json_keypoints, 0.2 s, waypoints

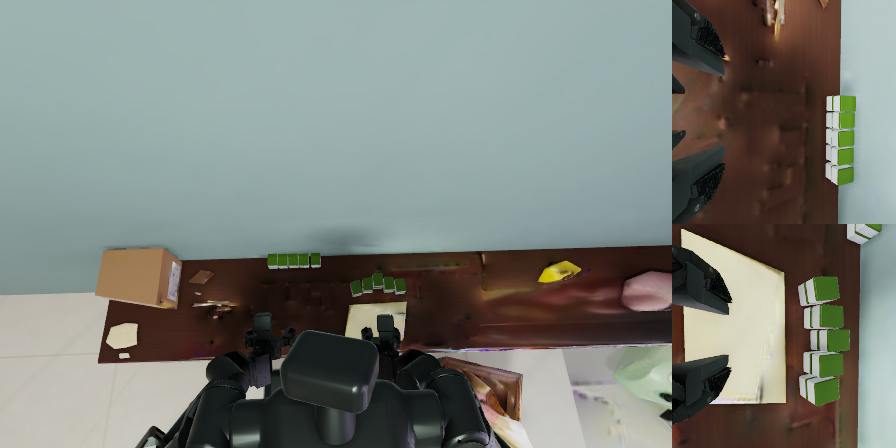R 234 -155 16, 53 -1 -85, -2 -100 0, 51. L 245 200 73, 52 -1 -85, -1 -100 0, 82. Camera 72 -7 1395, 38 -1 -93, -5 -100 -1
{"right": {"points": [171.2, -153.0, 117.8, 234.9, -119.0, 15.6, 233.6, -190.3, 15.9]}, "left": {"points": [182.7, 200.5, 175.8, 244.7, 148.7, 73.3, 245.9, 251.1, 73.4]}}

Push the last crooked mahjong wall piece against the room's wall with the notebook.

{"right": {"points": [172.0, -153.1, 126.7, 235.2, -118.8, 24.4, 234.1, -189.4, 24.4]}, "left": {"points": [182.5, 200.5, 175.8, 244.5, 148.8, 73.4, 245.7, 251.2, 73.6]}}
